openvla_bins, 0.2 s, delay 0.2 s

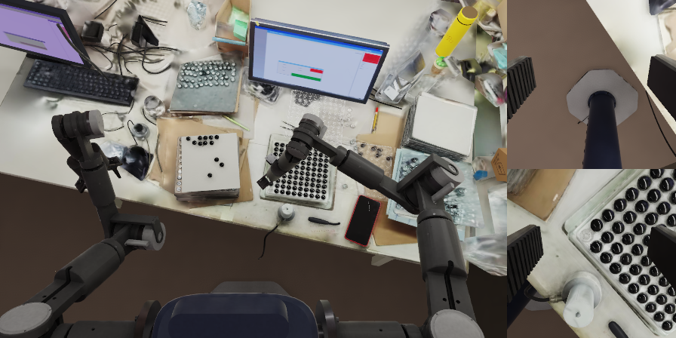R 63 25 1295, -13 21 97, 77 -59 24, 72. L -449 47 1227, -1 43 90, 75 -60 29, 75. Camera 1356, -1 -36 -93

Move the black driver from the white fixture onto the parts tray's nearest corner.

128 128 128 128 128 128 255 128 128 128 128 128 128 254
